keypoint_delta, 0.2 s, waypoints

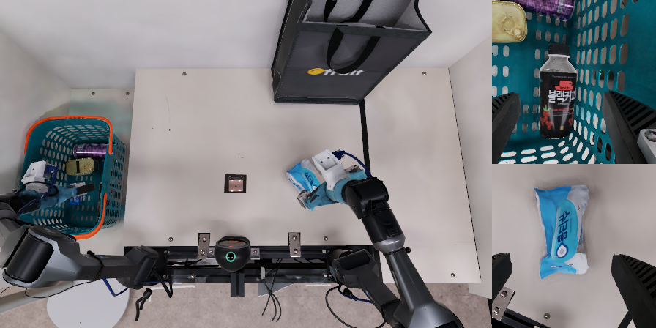R 210 814 112, -11 97 22, 88 -1 48, 94. L -515 924 117, 31 89 33, 94 -35 6, 76. Camera 1095, 0 98 21, 100 0 0

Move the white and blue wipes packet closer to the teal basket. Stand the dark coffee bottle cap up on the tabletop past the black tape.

R498502501501500496499500499 L498514498503498495513499498
